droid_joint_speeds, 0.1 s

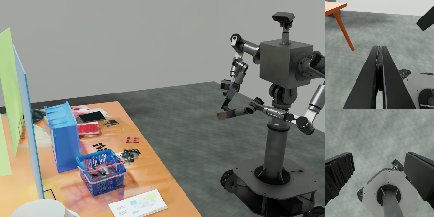R joints 135 -111 -110 -107 -23 137 73, 357 -169 95, 29 -25 -92, -66 -76 0, 72. L joints 50 81 -45 -88 -61 32 27, 479 -18 89, 11 -89 -44, -99 -14 3, 0. Base. Camera 1476 1657 840, -32 -88 -34, -94 34 0

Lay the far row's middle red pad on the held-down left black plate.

[0.00, 0.00, 0.00, 0.00, 0.00, 0.00, 0.00, 0.00, 0.00, 0.00, 0.00, 0.00, 0.00, 0.00, 0.00, 1.00, 0.047, -0.016, 0.03]
